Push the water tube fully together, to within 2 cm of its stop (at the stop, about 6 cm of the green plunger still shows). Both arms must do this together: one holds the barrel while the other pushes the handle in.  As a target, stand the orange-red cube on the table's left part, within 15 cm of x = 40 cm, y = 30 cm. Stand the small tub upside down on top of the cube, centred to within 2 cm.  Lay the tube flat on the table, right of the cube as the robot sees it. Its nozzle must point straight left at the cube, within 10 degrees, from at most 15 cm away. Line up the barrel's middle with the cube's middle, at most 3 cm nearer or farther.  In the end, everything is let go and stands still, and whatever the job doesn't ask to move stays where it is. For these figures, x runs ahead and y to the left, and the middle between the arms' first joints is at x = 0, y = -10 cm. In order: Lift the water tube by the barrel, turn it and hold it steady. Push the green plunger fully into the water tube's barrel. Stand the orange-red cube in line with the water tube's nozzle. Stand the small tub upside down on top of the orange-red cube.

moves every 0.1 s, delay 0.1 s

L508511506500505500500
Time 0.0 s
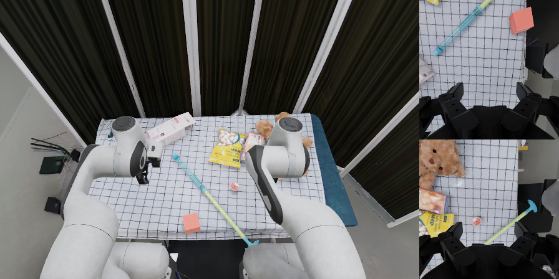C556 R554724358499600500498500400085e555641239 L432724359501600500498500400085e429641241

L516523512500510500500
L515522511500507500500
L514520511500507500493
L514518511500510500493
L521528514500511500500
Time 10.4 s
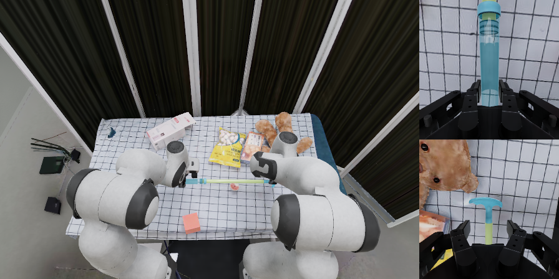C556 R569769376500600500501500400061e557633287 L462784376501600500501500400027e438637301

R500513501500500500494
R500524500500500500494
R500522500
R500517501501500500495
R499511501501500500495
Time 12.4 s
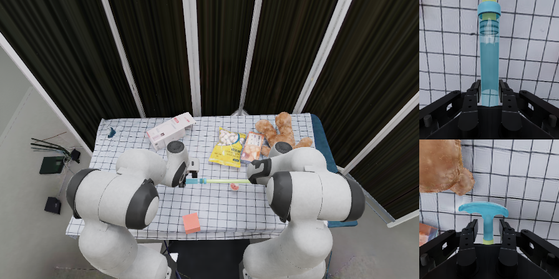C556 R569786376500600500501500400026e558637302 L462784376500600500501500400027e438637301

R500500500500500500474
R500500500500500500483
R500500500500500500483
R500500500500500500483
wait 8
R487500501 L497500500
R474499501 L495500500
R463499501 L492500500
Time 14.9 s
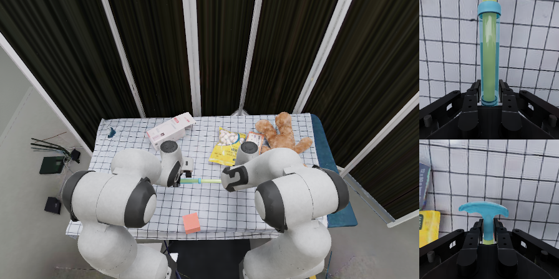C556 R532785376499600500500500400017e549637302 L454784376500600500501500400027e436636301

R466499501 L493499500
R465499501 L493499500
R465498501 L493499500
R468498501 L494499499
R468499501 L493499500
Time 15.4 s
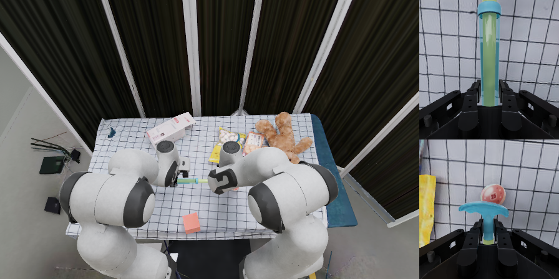C556 R512785376499600500500500400017e545638304 L451784376500600499501499400027e435636300

R467499501 L493500500
R474499500 L495500500
R475502500 L496503499
R476505501 L495506500
R481504501 L496505500
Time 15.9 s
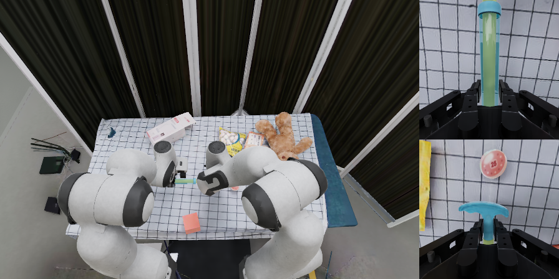C556 R500785376499600500501500400017e541640306 L448784376500600499501499400027e435636301

R490512501 L498513500
R500516500 L501517501
R499516500 L500517500
R498512501 L500513501
R499507502 L501509502
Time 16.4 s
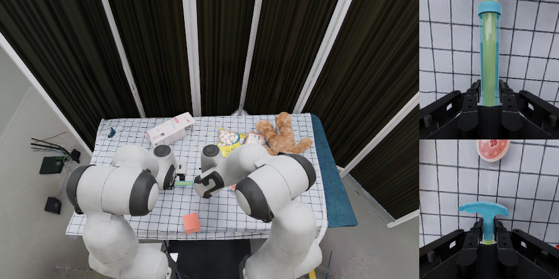C556 R496792376500600500501500400017e538643313 L447791376500600500501500400027e436639308

R499510500 L501511501
R499510500 L501512500
R499506501 L500508501
R499504501 L500506501
R499505501 L500507501
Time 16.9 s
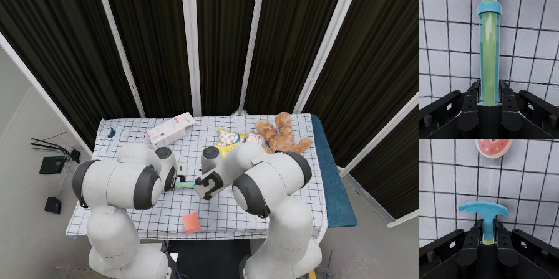C556 R496796376500600500500500400017e536645315 L447796376500600500501500400027e437641312

R499506500 L500508500
R499504500 L500506501
L500503501
R499499501
R499498501
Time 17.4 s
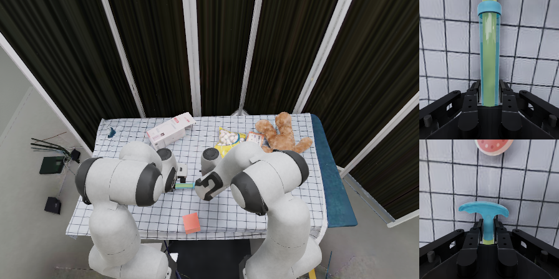C556 R496798376500600500500500400017e536646317 L447798376500600500501500400027e437642314

hold
hold
hold
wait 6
R500500499500500500525 L500500500500500500525
R500500499500500500525 L500499500500500500525
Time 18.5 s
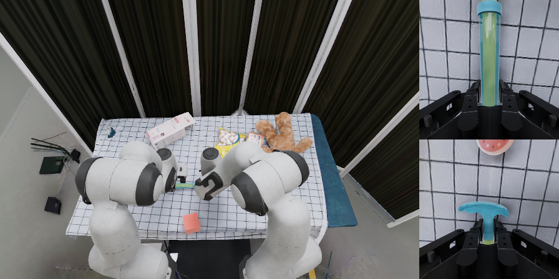C556 R496798376500600500500500400017e536646317 L447798376500600500501500400027e437642314

R500499499500500500525 L500499500500500500525
R501500500500500500515 L500498499500500500518
R502494500500500500506 L500484498500500500509
R502487500 L501470498
R506476499 L507456486500498502505
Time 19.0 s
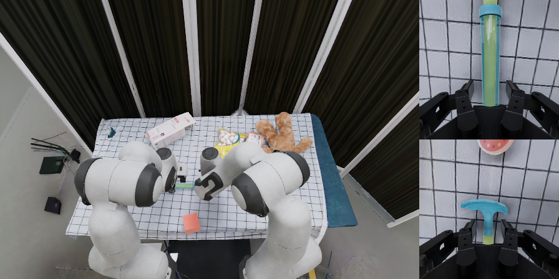C556 R495795376500600501501501400042e537645314 L447793377501600500501500400052e436640309

R510472498 L512454473499495505505
R517480497499501500509 L517468465499494505510
R521489497499501500509 L515480468500495504507
R522495497499500500506 L514489469500496504505
R514497499 L508493481500497503500
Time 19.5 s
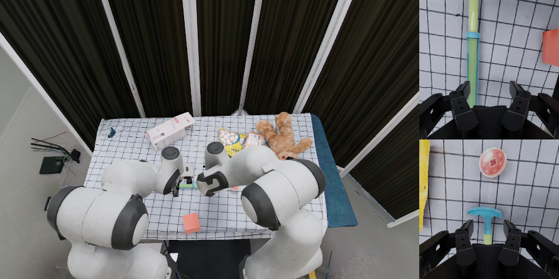C556 R503785376500600500501500400051e542639305 L455779363494600499509499400064e433633287

R514496498500500500508 L510493480500497503506
R518498497500501500508 L511496475499496503506
R526497497500501501506 L518496465500496504500
R516498499 L511494478501497502500
R513499498500500501507 L508496480500497502506
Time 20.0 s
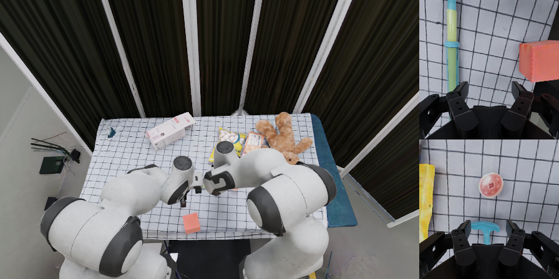C556 R512783375500600500501500400059e545637301 L463776351489599498514500401070e432633278

R516499498499500500507 L510497475499496502506
R526497497500501500507 L519495465500496504500
R517498499 L512495478500497502500
R511499498500500500505 L508496482500497502506
R510500498499500501505 L508497481499497502506
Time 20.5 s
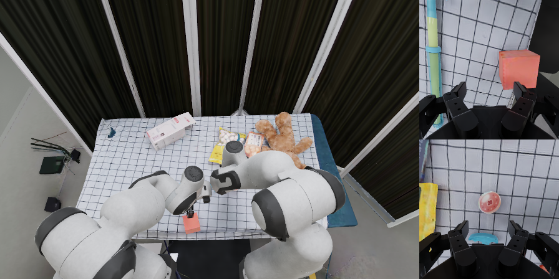C556 R519781374501600500501500400067e547636298 L469775341486599497519500402077e431633270

R515499499 L512496475500497503500
R514499499 L510496480500497502500
R508500499 L504498487
R506501498 L503498488500498501500
R506500499 L504498489
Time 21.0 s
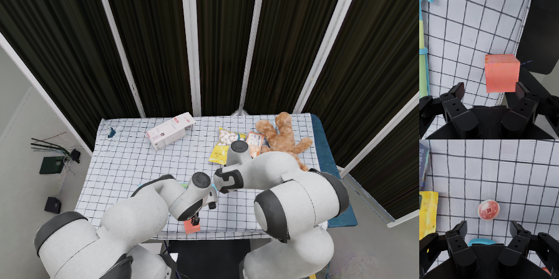C556 R524781374500600500501500400071e548636297 L474774333483598495523499403082e431633267

R506500499 L503497490
R505500499 L502498492500499501500
R505501499 L501498493
R505500500 L502498493500498501500
R505500500 L502498493
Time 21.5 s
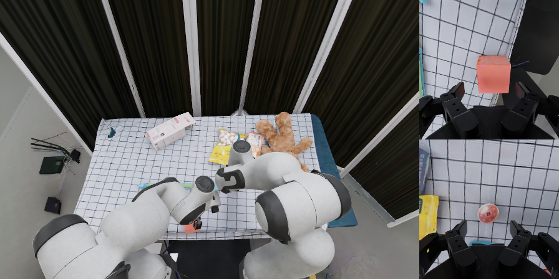C556 R527780374500600500501500400071e549635296 L476774329482598495525499403082e430633265

R503500500 L501498495
R501501499 L500498497
L498499499
L498499499
L498499499
L498499499
L498499499
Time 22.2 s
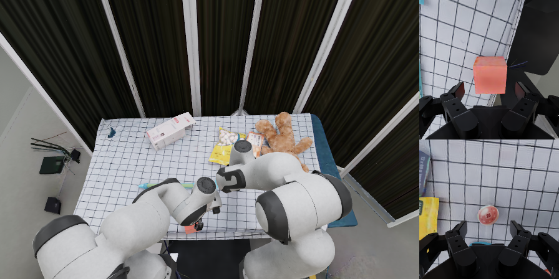C556 R527780374500600499501499400071e549635296 L477774327482598495526499403082e430633264

hold
hold
hold
hold
R500512501 L496512499500500501500
R500523501 L492525499
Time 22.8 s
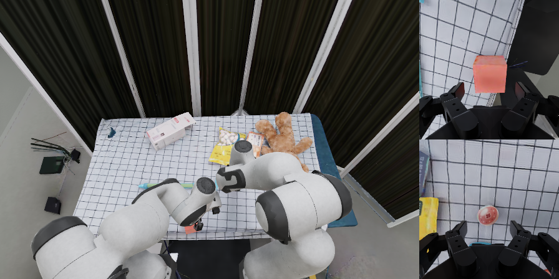C556 R527781374500600499501499400071e549636297 L476774327482598495526500403082e430633265

R501532501 L491535500
R501531502 L493535501500499501500
R501520502 L496524501
R500514502 L499516501
R500507502 L500508502
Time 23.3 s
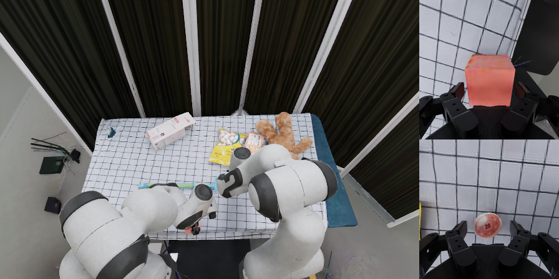C556 R528794374499600499501499400071e547640309 L472788326480598494527500404082e439633279

R500506501 L499507501
R499504501 L500505500
R499502501 L500504500
R499500501501500499460 L501502501500500500460
R500500501501500499460 L501502501500500500460
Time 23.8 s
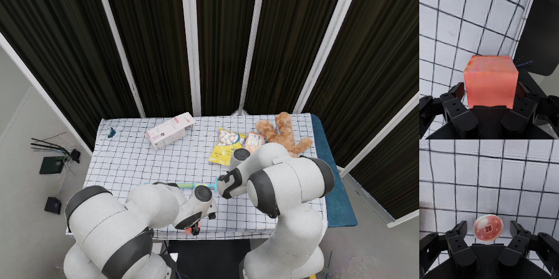C556 R528796374500600500501500400069e546641311 L472790326480598494527500404080e440633282

R500500500500500499460 L501501500500501499460
R500500500500500500460 L501501500500501499460
R500500500500500500460 L500501500500500500460
R500500500500500500460 L500501500500500500460
R500500500500500500460 L500501500500500500460
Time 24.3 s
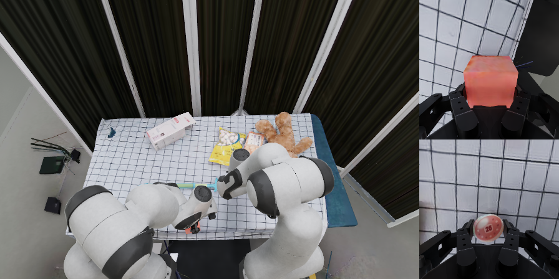C556 R528796374500600500501500400046e546641311 L472790326480598495527500404065e439633281

hold
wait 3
R500487500 L500487500
R500473500 L500473500
R500464499 L500465500
R500468498 L500468498
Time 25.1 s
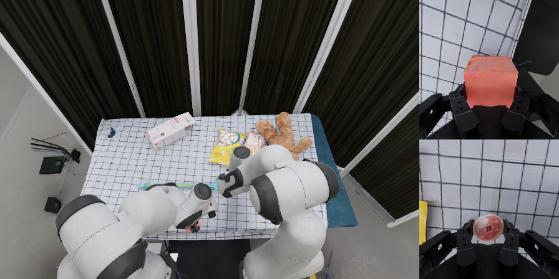C556 R528790375500600501501501400046e547639307 L472783327480598495526501404065e437633275

R500486498 L500486498
R500497499 L501495499
R500502499
hold
hold
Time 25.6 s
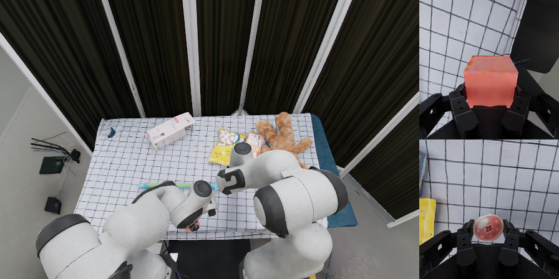C556 R528784374500600500501500400046e549636299 L472778327480598495526500404065e431633265

hold
hold
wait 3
L488501506500495500490
L476501513500490500490
L466501519500488500490
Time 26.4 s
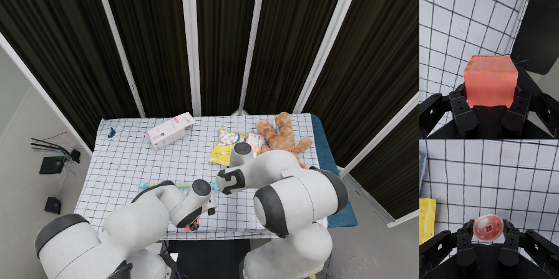C556 R528784374500600500501500400046e549636299 L468778328481598492534499406065e431633265

L466500519501489500490
L469500517501489500490
L468500517501489500490
L468500517500489501490
L468500517500489501490
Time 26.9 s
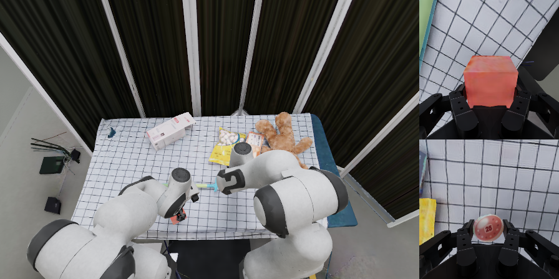C556 R528784374500600500501500400046e549636299 L451778337483598489553500416065e431633267

L469501518500489500490
L468501518501489500490
L468501517500489501490
L468501517500489501490
L469500519500488500490
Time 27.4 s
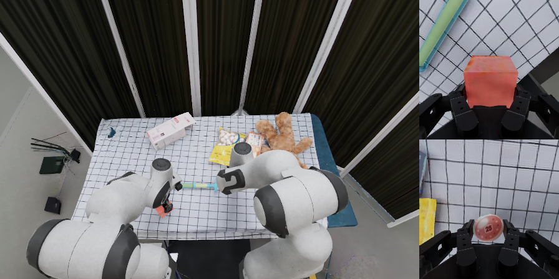C556 R528784374500600500501500400046e549636299 L435778345486598485570500429065e431633273

L468501518500488500490
L468501517500489501490
L469501517500489501490
L469501518501488501490
L468501518500488500490
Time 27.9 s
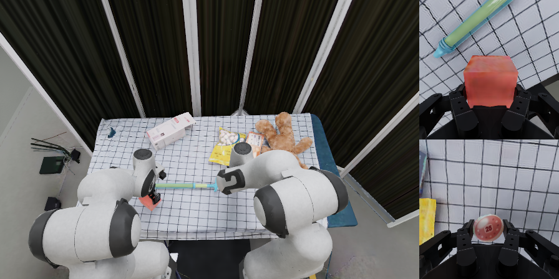C556 R528784374500600500501500400046e549636299 L418779353490598483585500447065e429633282

L469501517500489500490
L469501517500489500490
L470500517500488501490
L470501517500488501490
L470501518500489500490
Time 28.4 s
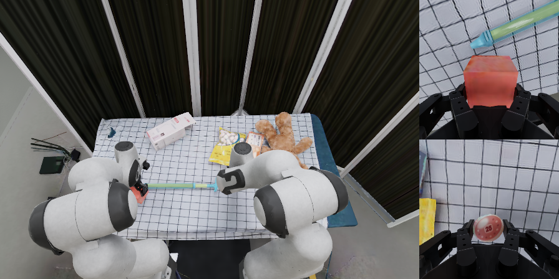C556 R528784374500600500501500400046e549636299 L403779360493598481593500464065e425634291

L469501517500489500490
L469500517499488500490
L470500518499488500490
L470501518500488500490
L470502517500488500490
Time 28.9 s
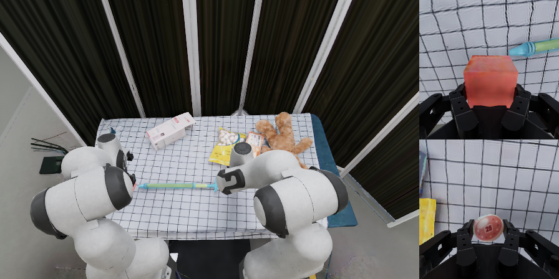C556 R528784374500600500501500400046e549636299 L385780370497598480599500488065e420637302

L474502514500489500490
L485501510500494500490
L493508506500497500490
L495513503
L493516505500498500490
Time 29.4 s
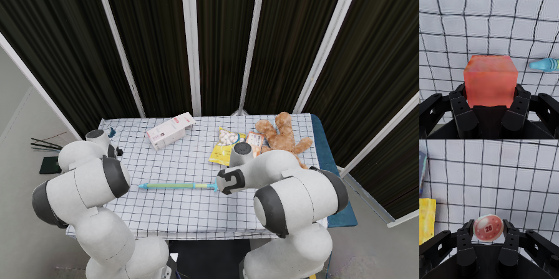C556 R528784374500600500501500400046e549636299 L377783373500598479600500499065e417640309

L493512505
L497504503
L499503501
L500505500
L500508500
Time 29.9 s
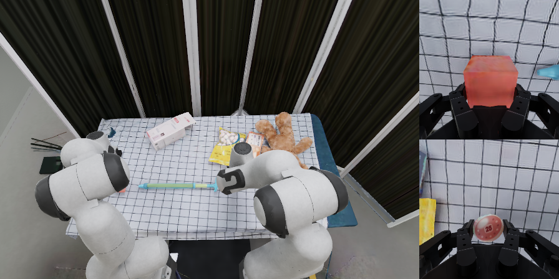C556 R528784374500600500501500400046e549636299 L375787374500598479600500500065e415643313

L500506500
L500504500
L500503501
L500504501
L500504501
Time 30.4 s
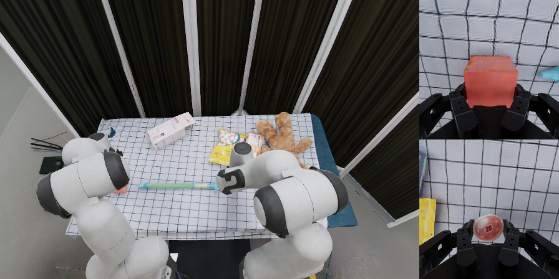C556 R528784374500600500501500400046e549636299 L375789374500598479600500500065e415644315

L500501501500499500520
L500499501501499500520
L500499501500500500520
L500499500500500500513
hold
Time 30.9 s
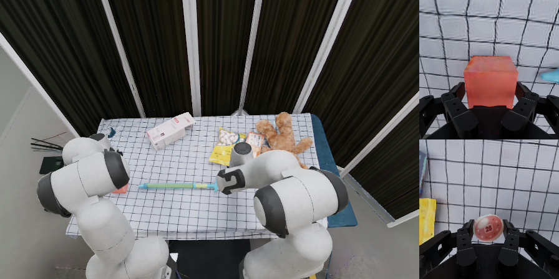C556 R528784374500600500501500400046e549636299 L375790374500598479600500501082e414644315

hold
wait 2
R495494501500500505490 L501484500
R490488501500500509490 L501469500
R492489501500500507490 L501473499
R488488501500500509490 L506476498500499493500
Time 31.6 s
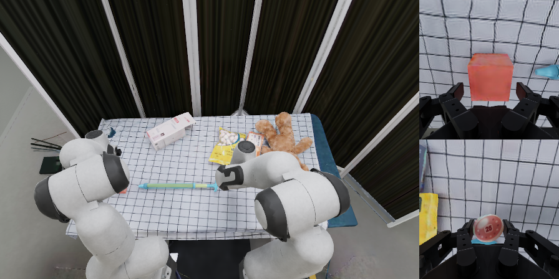C556 R525780375492600500501500400046e549635296 L375780375500598480600500501085e416641310

R482485503500500514490 L510478498500499486500
R477479504501500519490 L517467502502499481500
R477478504501500518490 L521464502502498482500
R485489502500500511490 L519482500501499488500
R484490503500499511490 L518490502501499488494
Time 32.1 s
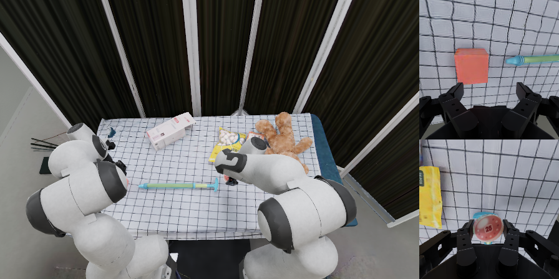C556 R515772376466594500500500400046e550634291 L383768375526595482597474503085e417638303

R481487504500500515490 L521489502501499484494
R475484506501500519490 L528486503502498480494
R476485506501500518490 L528487504502498481500
R474487505500500517490 L533489504502498481500
R473487505500500518490 L534489505502498481500
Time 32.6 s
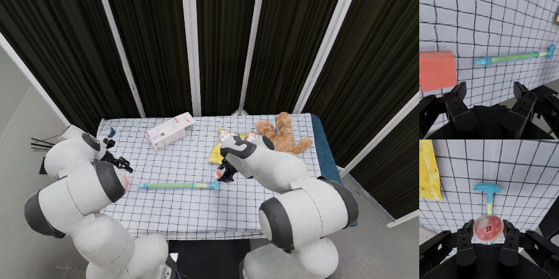C556 R503764377440580499501500400046e550634292 L398761376555583487584445505076e416638303

R474488506501500518490 L534488505502498481500
R474488506501500518490 L534489504502498481500
R474489506500500517490 L534489504502498482493
R474488507500500517490 L534489505502498482493
R474488506500501517490 L534488504502499481494
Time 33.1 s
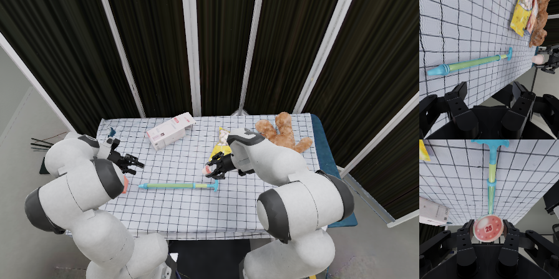C556 R489756379418557499501500400046e550636297 L416755379580560492560420505069e414640306

R474489505500501517490 L534489504502498481500
R475489505500500517490 L533489504501498481500
R474489506500500518490 L534488504501498481500
R474489507500500518490 L533489504502498481500
R476491505500500515490 L530491504502498483500
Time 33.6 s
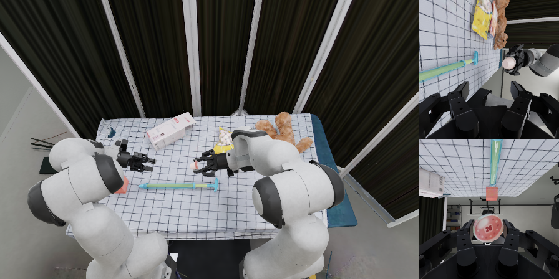C556 R476749381405530499501500400046e549638305 L432749381595532496532405503068e412642310

R486495504500500509490 L519494502501498490500
R489495503500500507490 L515494502501499492493
R490495502500500508490 L514493502501499492493
R488497502500500508490 L517495501501499491500
R490500502500500506490 L513498502501499493500
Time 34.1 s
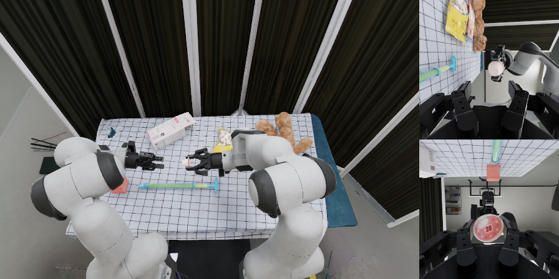C556 R467745382401510499501500400046e547642312 L443745382599512499512401501060e411644314

R493498502500500504490 L509497501500499494500
R495498502499500503490 L506497501500499496500
R496500501499500503490 L507499501501499496500
R495501501499500504490 L507498501501499496500
R495501501500500503490 L507498501500500496500
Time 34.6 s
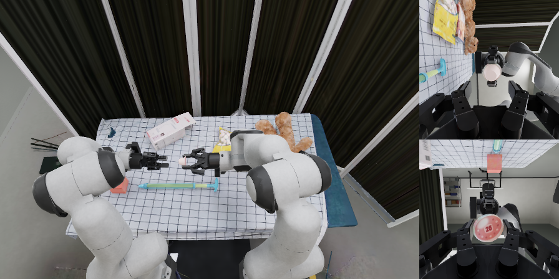C556 R464743383400503500500500400046e546643315 L447743383600503501503400500060e410646316

R495500501500500503490 L507498501500500496500
R497500500 L504499501
R499502500 L502501501
R501504500
R501503500
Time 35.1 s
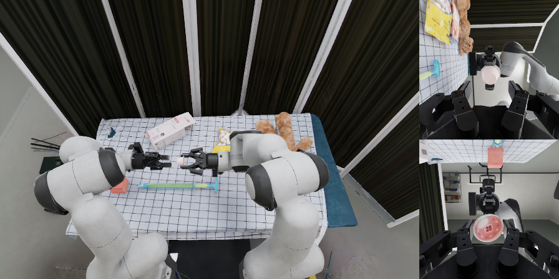C556 R463742383400500500500500400046e546644317 L449743383600500500500400500060e410646318

R500502500
hold
R500502499
R500502499
R500503499
R500503499
R500502499
R500502499
R500502499
R500502499
R500502499 L509500501500500500496
R500502499 L518500501
L515500500
L512499500
L509498500
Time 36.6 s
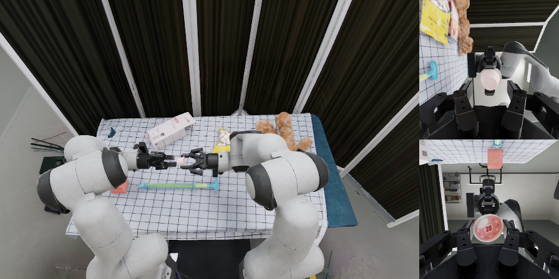C556 R463742383400500500500500400046e546645317 L455743384600500500500400500056e412646318

L513498499
L511499499
L506499500
L506499500
L508499499
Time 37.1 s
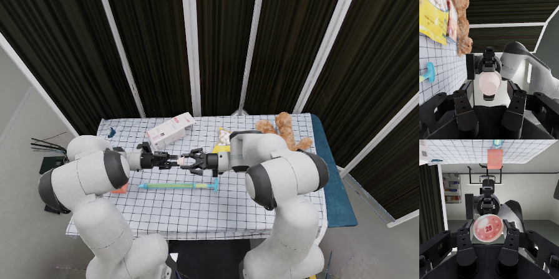C556 R463743383400500500500500400046e546645317 L460743384600500501500400500056e413645317

L506499499
L504499499
L504499500
L504499500
L503499500
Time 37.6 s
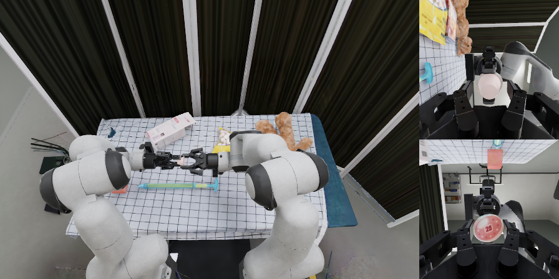C556 R463743383400500500500500400046e546645317 L462743384600500500500400500056e414645317

L501499499500499500460
L500499499500499500460
L500499499500500500460
L499498500500500501460
L500498500500500500464
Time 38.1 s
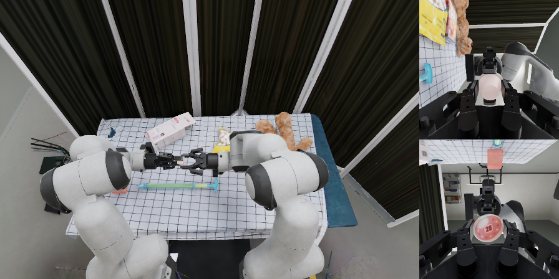C556 R463742383400500500500500400046e546645317 L463743384600500501500400500036e415645317

L500498500500500500464
L500498499500500500464
hold
hold
L500498500
L500498500
L500498500
L500498500
L500498500
L500498500
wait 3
R500501500500500500526
R501501500500500500526
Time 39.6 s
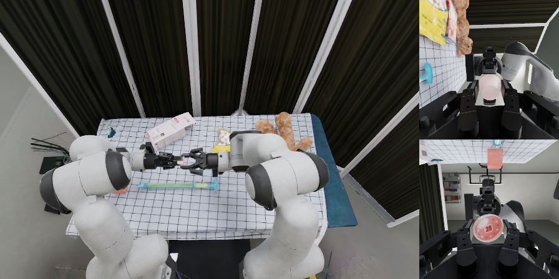C556 R463742383400500500500500400046e546645317 L463743384600500501500400500036e415645317

R501501500500500500526
R501498500500500500518 L499503500
R516496501500500501509 L487506500500500502490
R531496500 L475506500500500504490
R527495500 L478504500
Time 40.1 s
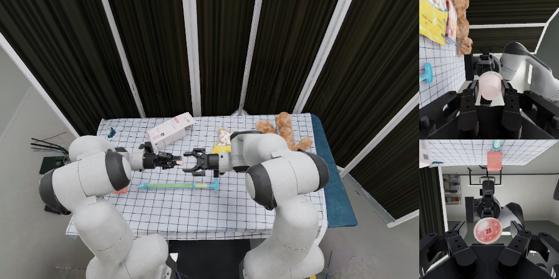C556 R468744383400501500500499400072e547644315 L458743384600502502502400500036e415644315

R524494496500499494500 L479505498500500508490
R522493493500499487500 L477509497500501515490
R521491496500500490500 L479505498500500512490
R523490495500500491500 L478503497500500511490
R523499492499499486500 L476513496500501515490
